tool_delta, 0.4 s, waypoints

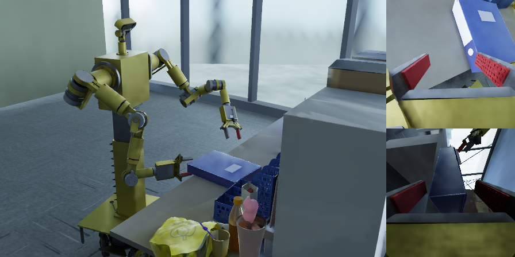R -5 910 1910, 94 1 35, 4 -100 -8, 83. L 235 835 2118, 17 77 -62, -81 -25 -54, 83. Base. Camera 941, 0 34 94, 100 0 0

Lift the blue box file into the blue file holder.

R501499503500501496500 L501492495 B500500500
